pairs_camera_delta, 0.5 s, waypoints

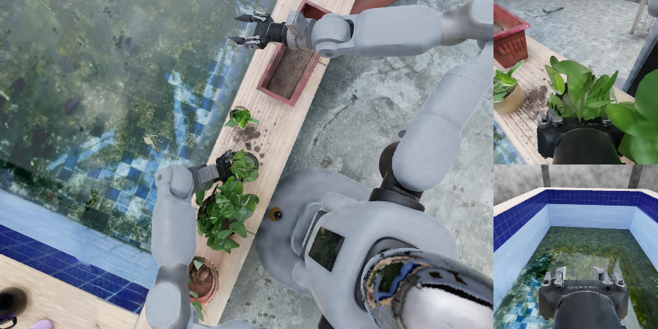R -37 -382 1158, -83 -24 50, 32 -95 7, 55. L 1 2 1342, 67 -18 72, 32 94 -6, 74. Camera 1370, 0 -7 -100

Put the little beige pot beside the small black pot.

R: position x=+0 y=+0 z=+0 rotation rx=+0.0 ry=+0.0 rz=+0.1 grip=-1 | L: position x=-46 y=-40 z=-156 rotation rx=+1.2 ry=+0.0 rz=-17.4 grip=+20
